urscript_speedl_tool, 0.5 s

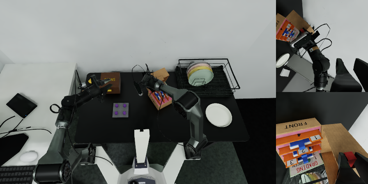R 64 874 590, 9 86 50, -45 -41 79, 17. L -156 654 444, 66 27 70, -17 -85 49, 23. Camera 1078, -1 86 51, 100 1 0

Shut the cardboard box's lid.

speedl(in_tool([0.000, -0.106, -0.002, 0.10, 0.00, -0.03]), a=5) # right
rq_move(228) # right
speedl(in_tool([0.000, 0.000, 0.000, 0.00, 0.00, 0.00]), a=5) # left
rq_move(193) # left
